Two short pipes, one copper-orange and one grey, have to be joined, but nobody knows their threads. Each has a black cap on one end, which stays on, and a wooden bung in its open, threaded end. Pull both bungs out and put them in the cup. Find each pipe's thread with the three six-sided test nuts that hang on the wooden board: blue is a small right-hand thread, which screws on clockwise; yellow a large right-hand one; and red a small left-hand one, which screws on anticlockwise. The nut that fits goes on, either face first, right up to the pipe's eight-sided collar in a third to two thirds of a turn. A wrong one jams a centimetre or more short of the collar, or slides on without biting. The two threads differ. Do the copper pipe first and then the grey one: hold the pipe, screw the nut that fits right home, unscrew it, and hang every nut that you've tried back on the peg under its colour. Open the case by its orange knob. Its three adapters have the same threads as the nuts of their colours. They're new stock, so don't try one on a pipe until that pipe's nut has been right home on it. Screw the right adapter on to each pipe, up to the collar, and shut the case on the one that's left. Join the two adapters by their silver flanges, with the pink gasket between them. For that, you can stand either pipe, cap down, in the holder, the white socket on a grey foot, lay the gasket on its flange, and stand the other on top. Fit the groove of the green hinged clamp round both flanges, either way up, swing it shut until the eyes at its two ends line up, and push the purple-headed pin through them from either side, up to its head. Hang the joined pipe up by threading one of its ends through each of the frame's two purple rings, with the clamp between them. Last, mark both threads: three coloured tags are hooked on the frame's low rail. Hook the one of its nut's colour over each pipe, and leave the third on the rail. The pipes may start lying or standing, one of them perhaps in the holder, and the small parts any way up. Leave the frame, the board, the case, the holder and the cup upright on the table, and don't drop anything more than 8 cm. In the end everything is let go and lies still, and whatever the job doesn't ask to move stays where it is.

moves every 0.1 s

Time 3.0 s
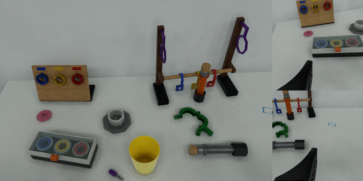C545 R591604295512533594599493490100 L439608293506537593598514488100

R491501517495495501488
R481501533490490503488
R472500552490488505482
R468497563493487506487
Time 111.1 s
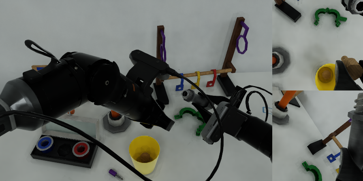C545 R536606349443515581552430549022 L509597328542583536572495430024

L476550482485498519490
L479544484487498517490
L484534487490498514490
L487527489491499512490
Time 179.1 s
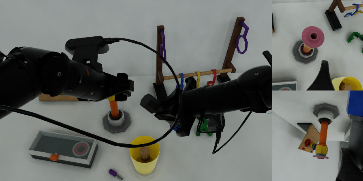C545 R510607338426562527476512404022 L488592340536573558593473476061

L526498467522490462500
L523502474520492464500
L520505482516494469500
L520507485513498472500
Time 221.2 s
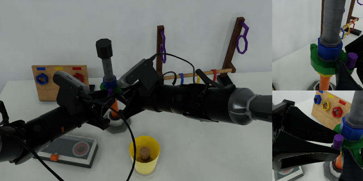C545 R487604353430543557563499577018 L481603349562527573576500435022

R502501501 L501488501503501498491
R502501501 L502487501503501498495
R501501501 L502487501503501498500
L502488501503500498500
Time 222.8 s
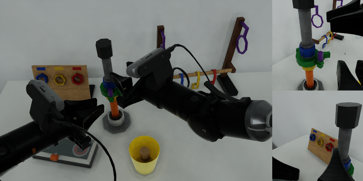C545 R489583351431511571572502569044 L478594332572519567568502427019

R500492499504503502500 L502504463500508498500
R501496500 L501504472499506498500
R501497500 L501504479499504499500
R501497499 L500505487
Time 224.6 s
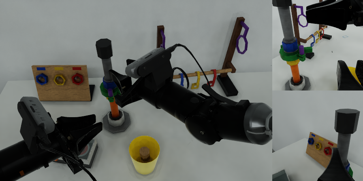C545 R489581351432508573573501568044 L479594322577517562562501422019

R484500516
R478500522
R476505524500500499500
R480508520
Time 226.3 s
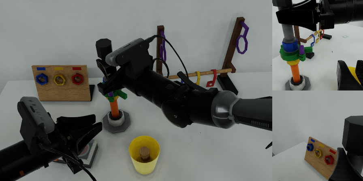C545 R479582360432507573573500568031 L479594322577517562563501422019

R500499500500500500469
R500500500500500500469
R500500500500500500479
R500500500500500500479
R500499500500500500479
hold
R501494501
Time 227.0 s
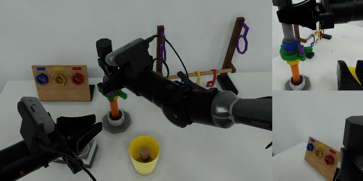C545 R479582360432507573573500568022 L479594322577517562563501422019

R502489502
R502484502
R501480501
R502475500
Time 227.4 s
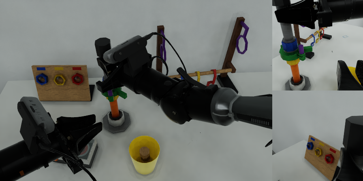C545 R478582361432511573573500568022 L479594322577517562563501422019

R503470500
R503465500502500503490
R504461500503500504490
R504461499504500505490
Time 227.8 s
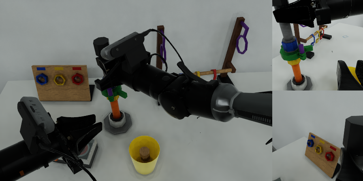C545 R478582361432515572573500568022 L479594322577517562563501422019

R505462499505500506490
R505462499505500506490
R505462499506500507490
R505463499506500507490
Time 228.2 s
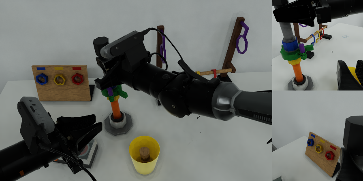C545 R478582361432516572573500568022 L479594322577517562563501422019

R504463499506500507490
R504467499506500506490
R502475500505500505490
R501484500504500503490
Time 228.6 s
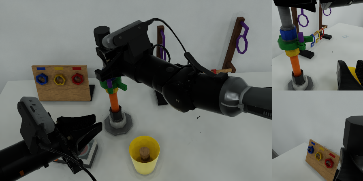C545 R479574361432511573573501568022 L479594322577517562563501422019

R500492501502500502490
R499496501
hold
hold
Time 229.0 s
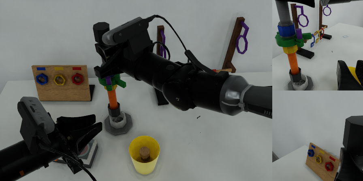C545 R479572361432509573573501568022 L479594322577517562563501422019

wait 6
R500502500
hold
hold
hold
R520498503493504507490
R540494507487507515490
R561495511480512522490
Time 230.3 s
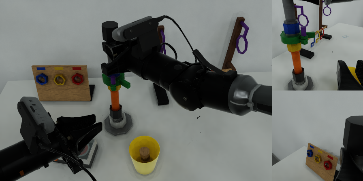C545 R483572362433510574575508566022 L479594322577517562563501422019

R573495513476515527490
R577501512476516529490
R577507511475516530490
R575515509476517530490
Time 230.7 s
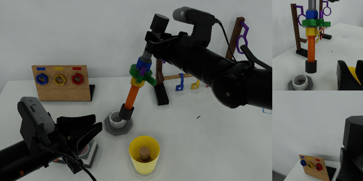C545 R508571367446512583578544545022 L479594322577517562563501422019

R574521507476518530490
R573525504478518530490
R573527503479519531490
R573528501481520531490
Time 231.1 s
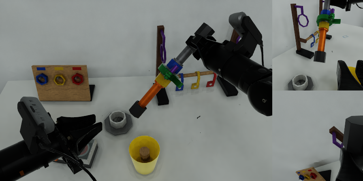C545 R535580369462519590565575511022 L479594322577517562563501422019

R573529499482521531490
R572530496483522532490
R572531494484523533490
R572532491486524533490
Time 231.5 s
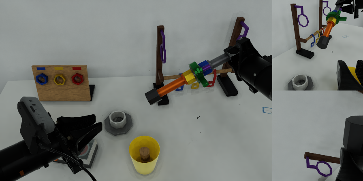C545 R559589369479526594538591483022 L479594322577517562563501422019

R572532489488525534490
R566530493490525532490
R560527497492524531490
R534518510495516522490
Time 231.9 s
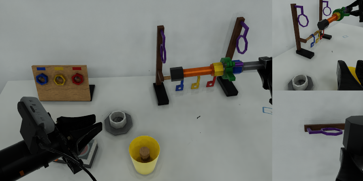C545 R580595368496531595504595469022 L479594322577517562563501422019

R512514521497509514490
R497511529497504508490
R490507531498502506490
R488507527497501505490
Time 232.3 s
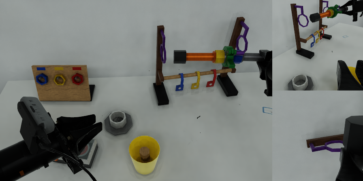C545 R582596377499530596497595470022 L479594322577517562563501422019

R487510522496501504490
R488512515496501504490
R489512510496500504490
R492512505496500504490
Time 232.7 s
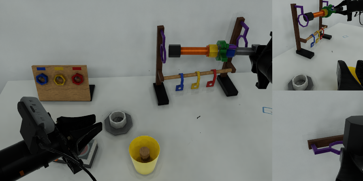C545 R579596383499530596496595470022 L479594322577517562563501422019

R494511502496500504490
R495511500496500504490
R496511499496500504490
R496511498496500504490
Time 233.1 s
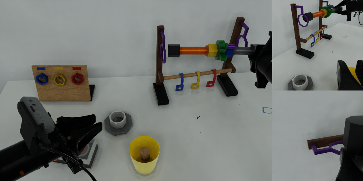C545 R579596383499530595496595470022 L479594322577517562563501422019

R496511498496500504490
R496509499497500504490
R497506499498501503490
R499503499
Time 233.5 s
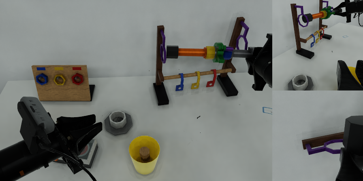C545 R578599383498533595493594467022 L479594322577517562562501422019

hold
hold
hold
hold
R500501500499499497490
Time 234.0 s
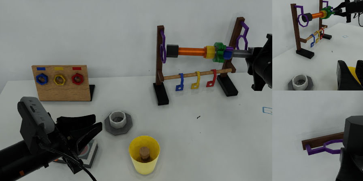C545 R578599383499533594493594467022 L479594322577517562562501422019

R499501499499498496490
R499501499499499497490
hold
hold
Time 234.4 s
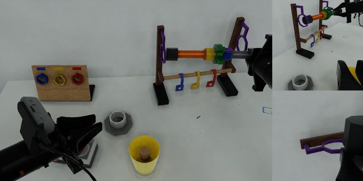C545 R578599383499534594495594466022 L479594322577517562562501422019

hold
hold
hold
R497499500
R495499501
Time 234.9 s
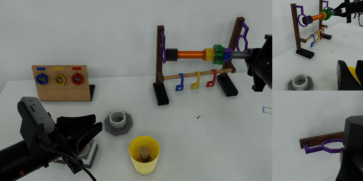C545 R577599383499534594496594466022 L479594322577517562562501422019

R493499501
R491498501
R491498502
R490498503
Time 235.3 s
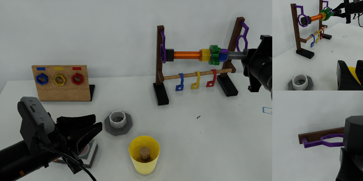C545 R574599382499534594496594466022 L479594322577517562562501422019

R488498503501500501490
R487498503
R483498504
R481498504
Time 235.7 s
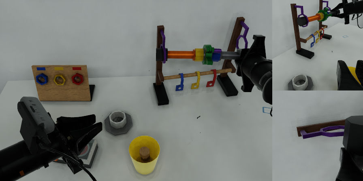C545 R569599383498535594495594465022 L479594322577517562562501422019

R479498505
R479497505
R481496506502500499490
R483495508503499500490
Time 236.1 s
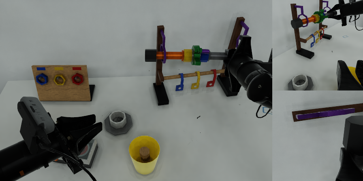C545 R562600383497535594495593465022 L479594322577517562562501422019

R490495511503496500490
R497495514502494499490
R499495516502492499490
R502496516501491499490
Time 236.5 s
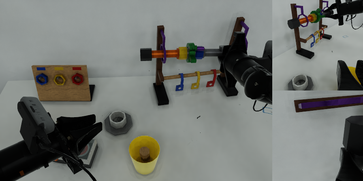C545 R559599387491533594498594466022 L479594322577517562562501422019

R502498512501494500490
R502500510500494500490
R501500510500495500490
R502499510500495500490
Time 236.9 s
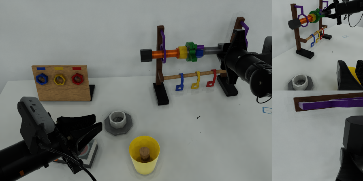C545 R559599390485534593500594466022 L479594322577517562562501422019

R503498511501495500490
R503497511501494500490
R503497511501494500490
R503498508500496500490
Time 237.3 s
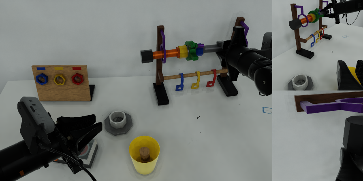C545 R558599393478534592503594466022 L479594322577517562562501422019

R503498505
R503499503
R504498503
R505498503
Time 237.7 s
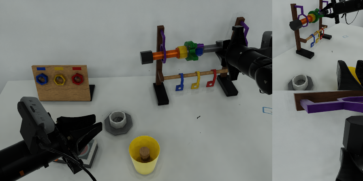C545 R558599393477534591504594466022 L479594322577517562562501422019

R505498503
R504498503
R502499502
hold
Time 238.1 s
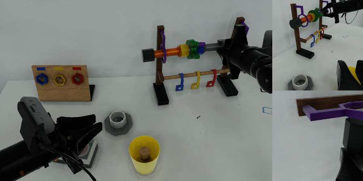C545 R559599394477534591503594466022 L479594322577517562562501422019

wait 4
R502499499501501500490
R504499498
R506499499
R509499499
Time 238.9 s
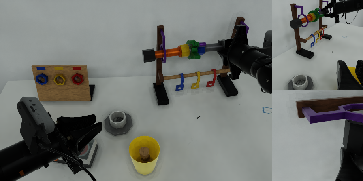C545 R560599394478534591503594466022 L479594322577517562562501422019

R508499499
R508499499
R507499499
R506499499
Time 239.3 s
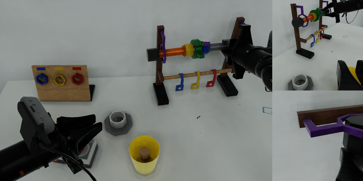C545 R563599394479534592503594466022 L479594322577517562562501422019

R507499499
R507499499
R507498499
R507499499
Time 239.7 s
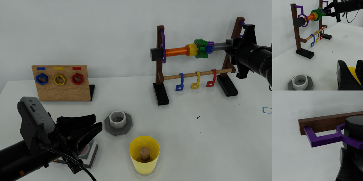C545 R566599395479534592503594466022 L479594322577517562562501422019

R507499499
R506498499
R504501499
R502503499
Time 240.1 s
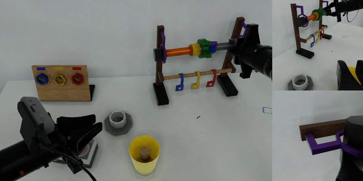C545 R568599395479534592503594466022 L479594322577517562562501422019

R500503499
R500504499
R500504498
R500503498
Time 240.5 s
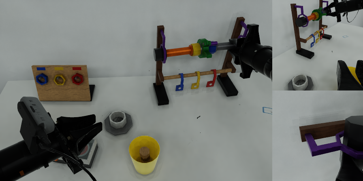C545 R568599395478533592503594467022 L479594322577517562562501422019

R499502498
R499502498
R499502498
hold
hold
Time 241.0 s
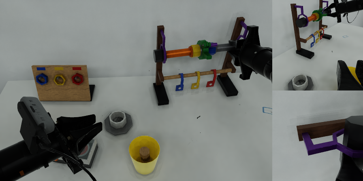C545 R568600395478533592503594467022 L479594322577517562562501422019

hold
hold
R500499500500501500514
R500499500500501500506
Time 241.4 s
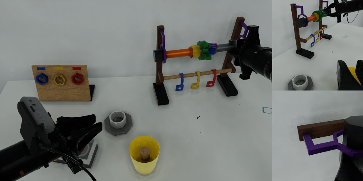C545 R568599395478532592501594467027 L479594322577517562562501422019

hold
R500503499
R500503499499499497500
R500503499499499497500
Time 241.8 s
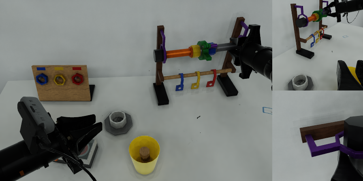C545 R568599395478531592499595468028 L479594322577517562562501422019

R500503499
R500503499499499498512
R500503499499500498512
R500503499499500498506
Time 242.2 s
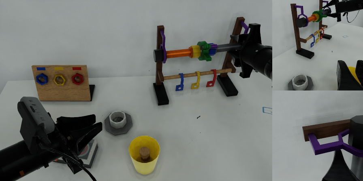C545 R568598395478531593501595468039 L479594322577517562562501422019

R500505500
R501505500
R501505500
R503502491
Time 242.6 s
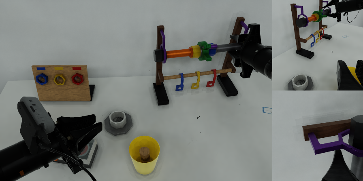C545 R568598395478531593502595469039 L479594322577517562562501422019

R505499482
R502505473498498496500
R499512468498496492500
R489537474499492478500
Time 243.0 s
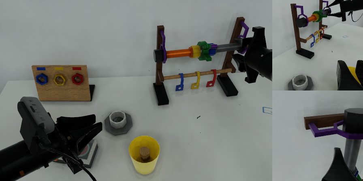C545 R568597388478532592505595468039 L479594322577517562562501422019

R479558480500487466500
R473567485501485458500
R470571487502484456500
R472566489503484455500
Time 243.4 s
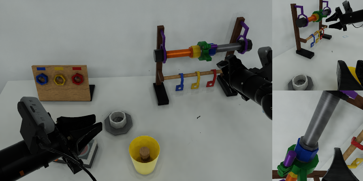C545 R561612383478538590548584476039 L479594322577517562562501422019

R474559490505484455500
R476550493507485455500
R478545495509486455500
R482537498510489459500
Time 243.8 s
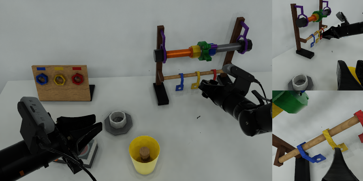C545 R553627381481540589586551495039 L479594322577517562562501422019

R485529501510491462500
R489520504510493468500
R491514505509495473500
R494512504507496480500
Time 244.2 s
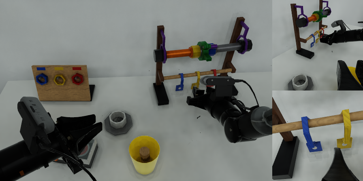C545 R548632382486535593599512511039 L479594322577517562562501422019

R495511503505498484500
R498510500502499490500
R500510499500500495500
R501511498
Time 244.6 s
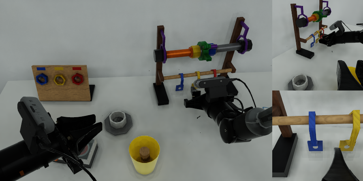C545 R547632383487532594599501513039 L479594322577517562562501422019

R501511498
R501511498
R500511498
R500509498
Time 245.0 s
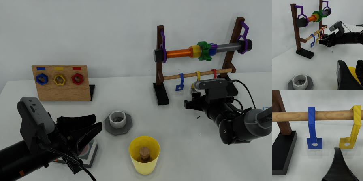C545 R548634383488533594599501513039 L479594322577517562562501422019

R500505498
R500502499
hold
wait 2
R499502506
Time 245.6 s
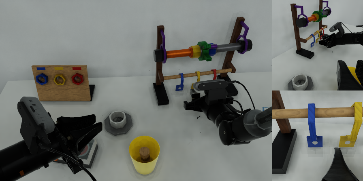C545 R547635383488533594599501513039 L479594322577517562562501422019

R499503514
R498503520499500500500
R498504522
R499505518497500499500
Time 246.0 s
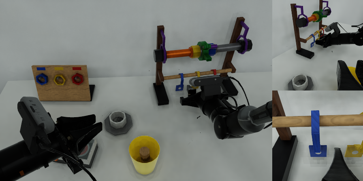C545 R545635388487532594599501513039 L479594322577517562562501422019

R502506514497501499500
R503505508497501499500
R504504504
R505503502
